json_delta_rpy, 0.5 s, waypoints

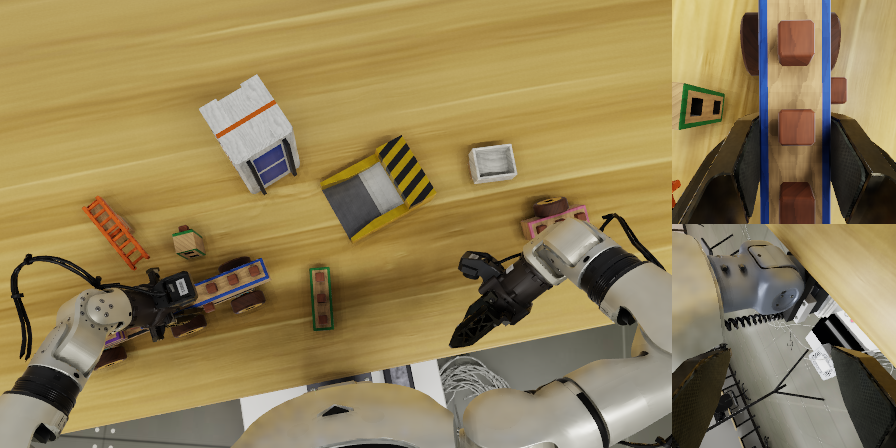R 103 -176 138, -44 69 -57, 30 -49 -82, 63. L 217 182 78, 7 -49 -87, -98 -20 3, 31. Camera 126 -11 894, 19 -4 -98, -18 -98 0

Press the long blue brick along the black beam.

{"right": {"position": {"x": 0.3, "y": 0.2, "z": 0.7}, "rotation": {"roll": -0.3, "pitch": 0.2, "yaw": 0.3}, "grip": 0.81}, "left": {"position": {"x": -7.9, "y": 1.5, "z": -16.0}, "rotation": {"roll": 0.7, "pitch": 2.2, "yaw": 0.1}, "grip": 0.00}}
